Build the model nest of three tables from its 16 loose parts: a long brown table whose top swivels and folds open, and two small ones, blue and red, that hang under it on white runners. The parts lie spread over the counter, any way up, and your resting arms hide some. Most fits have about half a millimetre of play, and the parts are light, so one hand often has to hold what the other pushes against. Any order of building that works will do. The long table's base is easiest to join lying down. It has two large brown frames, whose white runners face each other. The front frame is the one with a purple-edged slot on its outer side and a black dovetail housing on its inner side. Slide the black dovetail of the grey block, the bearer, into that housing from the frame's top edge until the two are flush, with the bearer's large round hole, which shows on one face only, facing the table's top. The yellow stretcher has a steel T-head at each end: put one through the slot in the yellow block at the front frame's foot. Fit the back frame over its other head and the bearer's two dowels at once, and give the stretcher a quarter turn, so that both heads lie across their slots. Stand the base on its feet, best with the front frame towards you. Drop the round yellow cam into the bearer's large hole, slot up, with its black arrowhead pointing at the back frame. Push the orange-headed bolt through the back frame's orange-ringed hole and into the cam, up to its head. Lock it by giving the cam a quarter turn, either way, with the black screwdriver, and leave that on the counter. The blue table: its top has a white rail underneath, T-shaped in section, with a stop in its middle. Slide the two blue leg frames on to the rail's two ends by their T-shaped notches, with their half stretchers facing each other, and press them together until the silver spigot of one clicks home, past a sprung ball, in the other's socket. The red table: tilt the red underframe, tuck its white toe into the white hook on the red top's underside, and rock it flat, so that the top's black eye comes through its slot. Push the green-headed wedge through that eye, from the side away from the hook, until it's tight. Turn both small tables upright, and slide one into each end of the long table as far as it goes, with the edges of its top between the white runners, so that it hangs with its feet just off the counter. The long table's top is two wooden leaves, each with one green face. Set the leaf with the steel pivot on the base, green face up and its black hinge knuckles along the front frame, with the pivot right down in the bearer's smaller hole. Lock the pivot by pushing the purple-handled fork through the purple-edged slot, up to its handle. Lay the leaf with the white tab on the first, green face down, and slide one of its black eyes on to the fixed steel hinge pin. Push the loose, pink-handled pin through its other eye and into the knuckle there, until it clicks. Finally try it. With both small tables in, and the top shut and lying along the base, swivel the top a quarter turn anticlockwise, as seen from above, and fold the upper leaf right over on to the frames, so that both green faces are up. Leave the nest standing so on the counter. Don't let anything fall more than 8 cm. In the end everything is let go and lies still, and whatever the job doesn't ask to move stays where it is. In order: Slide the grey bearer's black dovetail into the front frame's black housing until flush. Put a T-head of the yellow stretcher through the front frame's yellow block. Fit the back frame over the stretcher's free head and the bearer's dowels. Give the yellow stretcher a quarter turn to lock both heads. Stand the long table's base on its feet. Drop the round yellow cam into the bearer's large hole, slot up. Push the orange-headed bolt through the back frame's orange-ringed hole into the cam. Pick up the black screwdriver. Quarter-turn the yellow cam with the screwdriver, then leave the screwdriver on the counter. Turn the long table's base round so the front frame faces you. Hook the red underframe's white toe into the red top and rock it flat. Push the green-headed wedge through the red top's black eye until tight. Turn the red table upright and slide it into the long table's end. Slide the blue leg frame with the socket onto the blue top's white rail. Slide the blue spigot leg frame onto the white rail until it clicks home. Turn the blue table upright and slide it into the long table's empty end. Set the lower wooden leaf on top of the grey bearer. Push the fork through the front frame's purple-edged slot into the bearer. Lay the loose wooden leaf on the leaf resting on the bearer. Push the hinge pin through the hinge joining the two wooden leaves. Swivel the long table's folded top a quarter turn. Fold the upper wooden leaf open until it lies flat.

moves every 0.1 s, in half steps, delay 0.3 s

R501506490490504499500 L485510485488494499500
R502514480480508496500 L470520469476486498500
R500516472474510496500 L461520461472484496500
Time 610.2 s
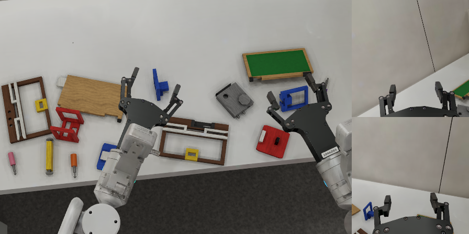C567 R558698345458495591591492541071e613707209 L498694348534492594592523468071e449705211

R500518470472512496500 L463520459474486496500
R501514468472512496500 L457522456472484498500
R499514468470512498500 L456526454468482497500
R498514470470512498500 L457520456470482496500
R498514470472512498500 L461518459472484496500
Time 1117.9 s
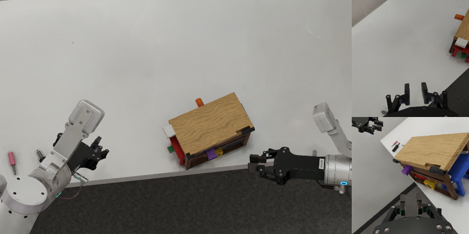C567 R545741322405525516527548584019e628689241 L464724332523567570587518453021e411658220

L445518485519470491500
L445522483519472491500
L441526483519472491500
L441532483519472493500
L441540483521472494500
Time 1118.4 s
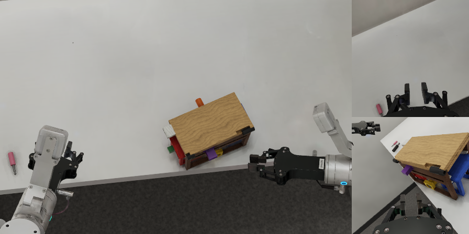C567 R545741322405525516527548584019e628689241 L449726330505552585597518483021e409660211

L447544484523474490500
L447554482521476492500
L449558482519478493500
L467546487513484493500
L471550490510488495500
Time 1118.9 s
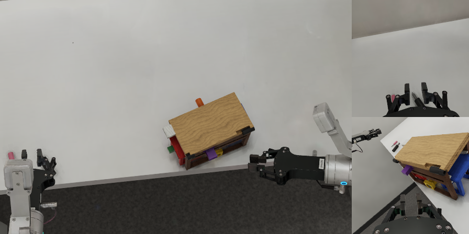C567 R545741322405525516527548584019e628689241 L434733327485533593599511512021e411667209

L467556491512488495500
L467562489510490495500
L481542492506494497500
L488536497504496500500e522534498
L492534499e524534500
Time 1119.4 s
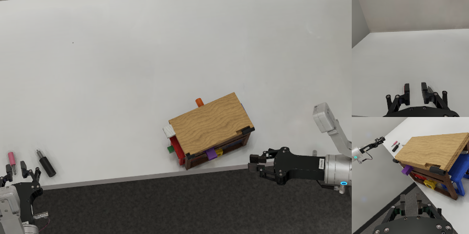C567 R545741322405525516527548584019e628689241 L423745324474522594596503527021e416677210

L492536495502498498500
L492528497
L496522500
L496518500502498498500
L498514500
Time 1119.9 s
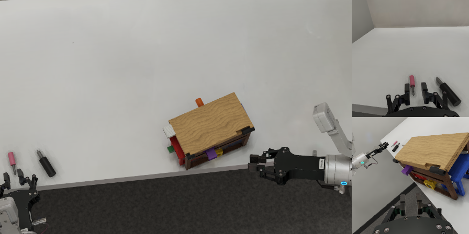C567 R545741322405525516527548584019e628689241 L420754323471519594596501529021e422684211

L500516500
L498514500
L498514500
L500508500
hold
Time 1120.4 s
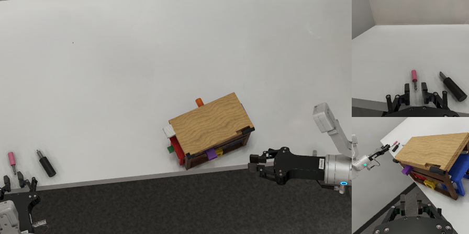C567 R545741322405525516527548584019e628689241 L418758323470518594595500530021e425687212

hold
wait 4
L497504512
L494506524
L494502526
L494498522
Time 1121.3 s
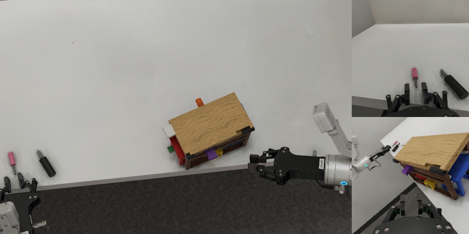C567 R545741322405525516527548584019e628689241 L418760323470518594595500530021e426689212

L497500518
L497500518502498500500
L497500518
L497500516
L497500512
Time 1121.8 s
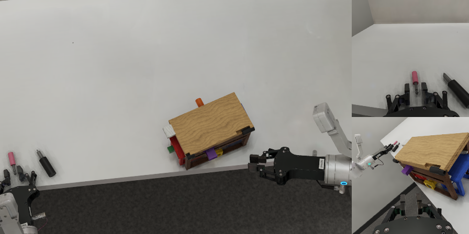C567 R545741322405525516527548584019e628689241 L417761328470518594595500531021e429690215

L497500510
L499500508500500500479
L500500504500500500479
L502500502500500500490
hold
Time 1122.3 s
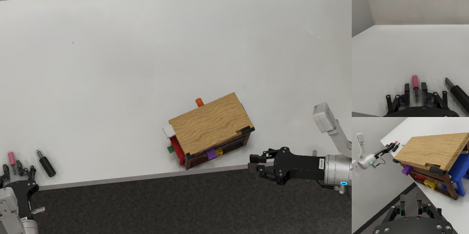C567 R545741322405525516527548584019e628689241 L416761330469517594595500531016e431691217

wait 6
R480472504511498493508 L518478499496510502497
R457446511523498486508 L538458499494520502497
R451448508531498484506 L550456502496528500497
R455464506533496485500 L562470503496534500497
R459478505532496483500 L566478503494536500497
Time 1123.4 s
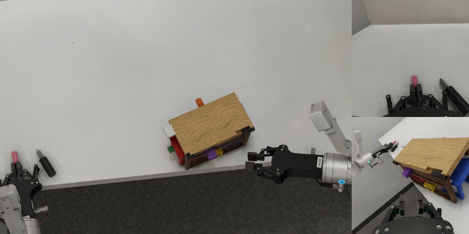C567 R542738323406528518529542586023e629688241 L419759331474519595596500527004e428690217

R459480507532496481500 L564478505494536500497
R459484505532494481500 L564476505496536500497
R459484505532494481500 L564476505498534500497
R457486507530492480500 L564476505498534500497
R457488505530492480500 L566476505500536500497
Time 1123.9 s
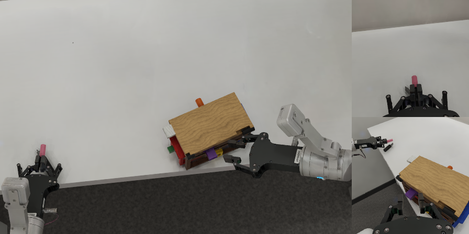C567 R532731326411538525531511594027e630686241 L436752332504524597600500496004e421682214

R457490507530492480500 L562476505500536500497
R457492505528490478500 L562480505500534500497
R457490507528490478500 L562478507502534500497
R457490507528490478500 L566478505502534498497
R457494505526488476500 L566478505502534498497
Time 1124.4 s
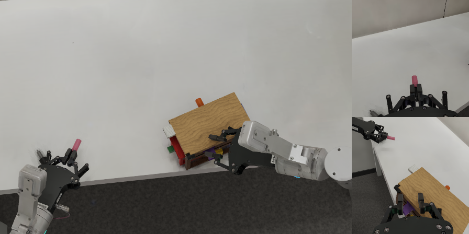C567 R523730328418547532524479595027e628684245 L453746333535525590593499464004e419678217

R457494505526488476500 L566478505502536498497
R457492509526488478500 L566478507504536498497e525516532
R457494507524486476500 L565476509504534496497e531518535
R457496509524486476500 L565474509504532494497
R457498509524486476500 L563474509506532497497
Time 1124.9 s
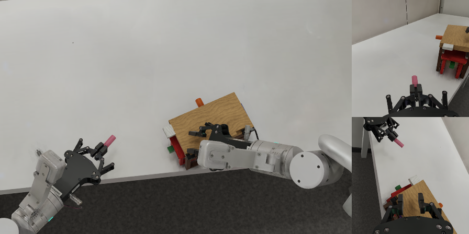C567 R514729330426556537508452588027e623682252 L471741334563523574576499435004e422678224

R457502507522486474500 L537482509504518498497
R457500507522484474500 L511494507
R455500508522484474500
R459504509518486475500
R470502504511490485500
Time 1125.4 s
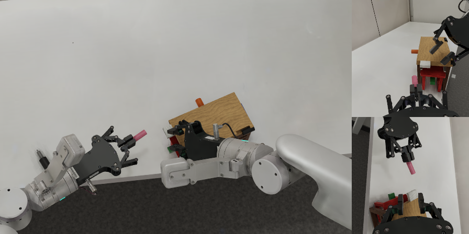C567 R504730332436564542484436575027e615679261 L484736336579519558559499419004e429681233

R476502504509492489500
R480508504507494489500
R480508504505494492500
R484506503504496494500
R486506503505496492500
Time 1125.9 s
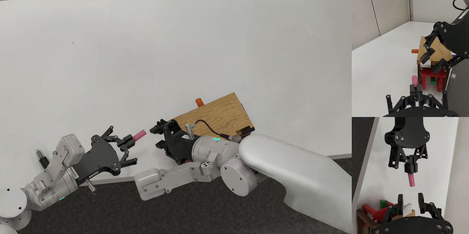C567 R497731334442569544467431564027e606675267 L484736336579519558559499419004e430681233

R484506501505496492500
R484506503504496494500
R486506501502496494500
R492504499
R496500500
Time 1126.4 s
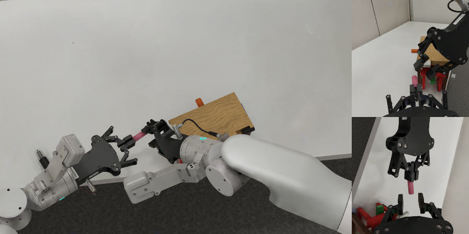C567 R493733335445570545460431560027e601674269 L484737336579519558559499419004e430681233

hold
hold
R490510505
R485516511
R483516509
R487514507
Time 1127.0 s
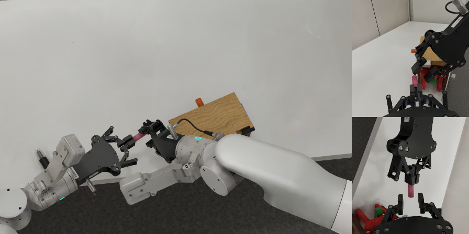C567 R491734336446571545458431559027e599673269 L484736336579519558559499419004e430681233

R488514505
R490512505500500502500
R490512503
R492512505
R492508503
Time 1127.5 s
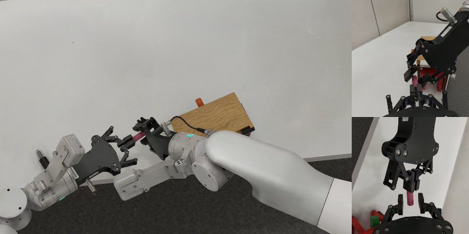C567 R488737338446571545458431559027e594674270 L484737336579519558559499419004e430681233

R494508502
R496506500500500500473
R498504500500500500473
R498502500500500502484
R500500500500500502491
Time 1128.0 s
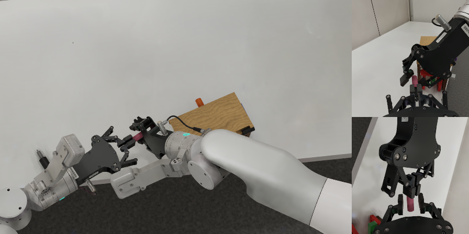C567 R487739339445571545458431559022e591675269 L484737336579519558559499419004e430681233

R500500500500500500491
R500500500500500500491
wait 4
L500498500500500498518
L500498500500500498518
L500500500500500500514
L496500502
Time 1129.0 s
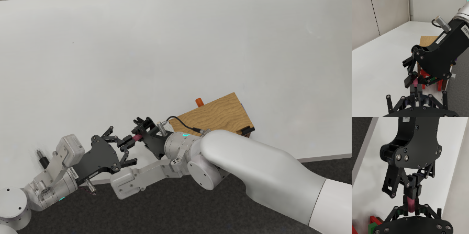C567 R486740339445571545458431559010e591675269 L484737335579519558559499419005e430681233

L496500502
L496500502
hold
L492498495
L485496491
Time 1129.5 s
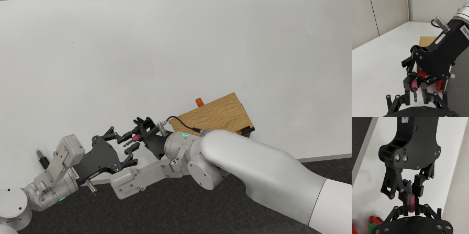C567 R486740339445571545458431559010e591675269 L485737335580519557559499419021e429681233

L468492477
L455490466
R523482490 L478482480500500502486
R544464477500502500491 L510472497498500504486
R550462482 L526468504498500504492
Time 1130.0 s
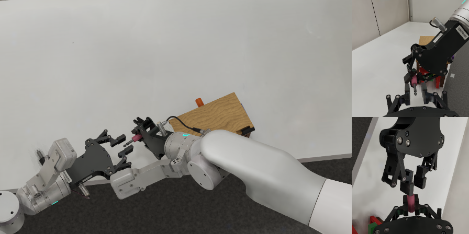C567 R486740339445571545458431559010e592675269 L480735332580519558559499419021e427680230

R555468486500504500491 L532472505495500510500
R563470487 L546474506493500513500
R561474491 L546472508495500512500
R565478495502504500491 L540480505493500511500
R571480496502506500491 L536488505493500513500
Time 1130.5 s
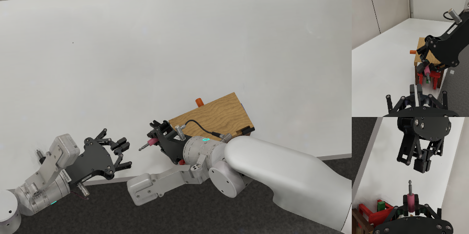C567 R496732334446571545459431559010e604673268 L483730332578525558560499420004e421675227

R567486495500506498491 L532488507495500512500
R566490497498506498491 L536490507493500511500
R570488500500506500491 L544492508491500513500
R568490502 L548490508493502513500
R568496502500506500491 L544492508493502511500
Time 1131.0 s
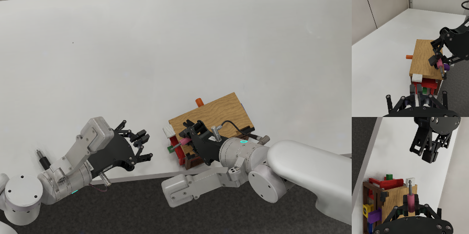C567 R512727332448571548461430560010e619670264 L492726334573538557561501421004e420671229

R572498504500506500491 L540494507493502511500
R566498503500506500491 L536496505493502509500
R568500506500506500491 L540496505493502511500
R570502508500506500491 L546500508491502515500
R567506510500506498491 L548496508491504513500
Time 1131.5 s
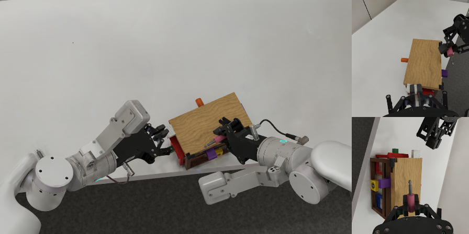C567 R529726333450571550464430562010e631667257 L502725336568550553561501421004e422669234

R565510511500506498491 L542498507491502511500e528506530
R567514515500506500491 L535502509493502511500e528506528
R565514517500508500491 L535498509493502507500
R560524525500508500491 L539502509491502511500
R554530528500506500491 L545506510491502513500
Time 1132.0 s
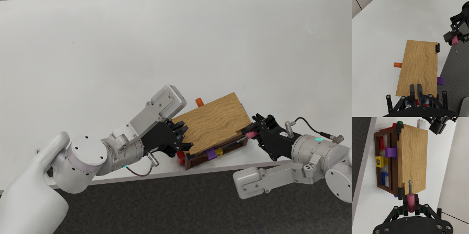C567 R545727335452570553466430563010e639664251 L511725338562562547560502420004e428668242

R550532528498506500491 L548504508493504511500
R529518516 L528504506495502508500
R511518517 L522506506496502506500
R501522518500502500491 L520510506496500506500
R497524518 L524510502498502504500
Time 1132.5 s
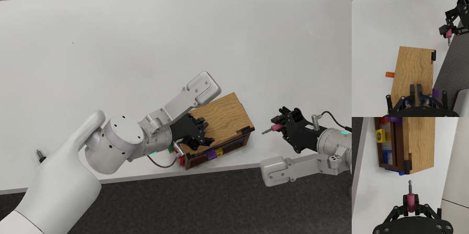C567 R558732341455571555469430565010e641664248 L521726340557571542558501419004e436667250

R497520514 L520510502498502504500
R497516510 L514508503
R499516508 L514504503498502504500
R497516508 L512506501
R499514508 L514504501498500502500
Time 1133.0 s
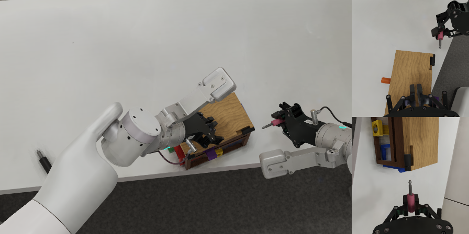C567 R559737346456570555470430565010e639666250 L525728341554574539558501418004e441667254

R497514508500502500491 L512506501498500504500
R498512506 L510504501
R498508502 L506502500
hold
hold
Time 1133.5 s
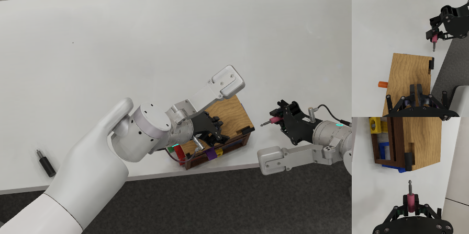C567 R559739348456570556471430565010e637667251 L528730341553576537557500418004e444667256

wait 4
L498510502
L498518502
L500518498
L500518496
L500516496
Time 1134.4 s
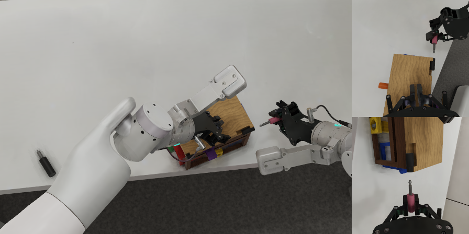C567 R558740348456571556471430565010e636667251 L528731342552576538558501418004e445667256

L500518496
L502516496
L502514496
L502512496
L502512496
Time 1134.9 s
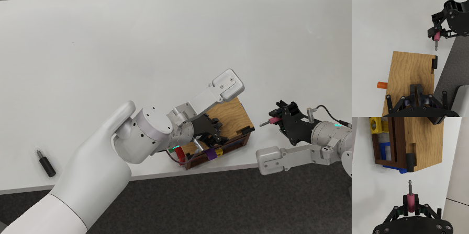C567 R558740348456571556471430565010e636668251 L528734342552576538558502418004e446668256

L500510496
L500510494
L498510494
L498510494
L498510494
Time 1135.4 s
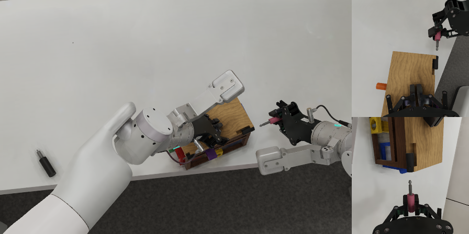C567 R558740348456571556471430565010e636668251 L528735343553576538557502418004e447669256

L498510494
L498510494
L498510494
L498512494
L498514494
L500514494
L499514492
L499514490
L499514492
L497514492
L497514492
L497514492
L497514492
R494500500 L497514492
R490500499 L497514492
R484500497502498498491 L497514492
R484498497 L497514492
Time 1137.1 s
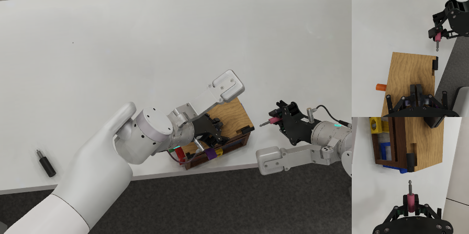C567 R558740348456571556471430565010e636668252 L528735343553576539557502418003e447669256

R486498497 L497514492
R494498500 L497514492
L497514492
L497514492
L497514492
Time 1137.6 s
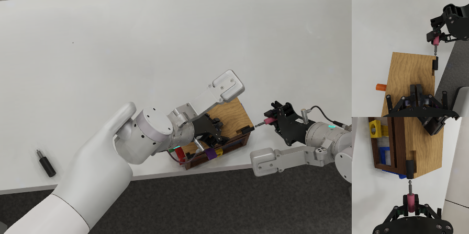C567 R556740348457570556470430565010e635668252 L528735343553576539557502418003e447669256

L497514492
L497514492
L497514492
R498500498 L497514492
L497514492
R496500498 L497514492
L497514492
R496500498 L497514492
L497514492
R496500498 L497514492
R498500498 L497514492
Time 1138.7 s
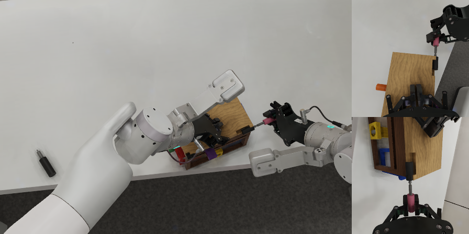C567 R555740348456570556470430564010e635668252 L528735343553576539557502418003e447669256

R496500498 L497514492
L497514492
L497514492
R496502500 L497514492
R496502498 L497514492
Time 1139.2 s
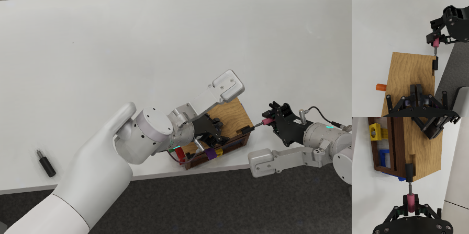C567 R555740347456570556470430564010e635668252 L528735343553576539557502418003e447669256

L497514492
R494500496 L497514492
R491500493 L497514492
R487500493 L497514492
R487500493 L497514492
R485500493 L497514492
R485500493 L497514492
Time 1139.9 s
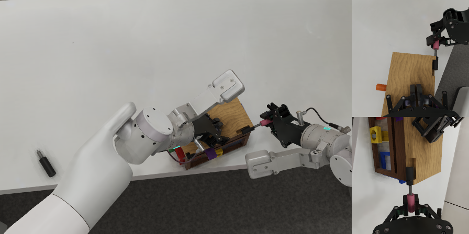C567 R553740347457570556470430564010e635668253 L528735343553576539557502418003e447669256

R485500493 L497514492
R487500493 L497514492
R487500493 L497514492
R483500493 L497514492
R486500495 L497514492
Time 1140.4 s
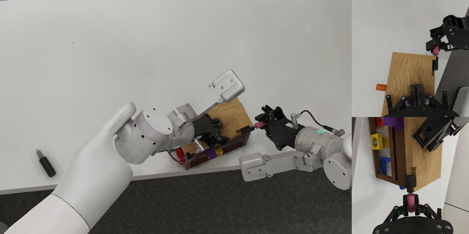C567 R551740345457570556470430564010e634669253 L528735343553576539557502418003e447669256

R490500495 L497514492
R500500500500500500491 L497514492
L497514492
L497514492
L497514490
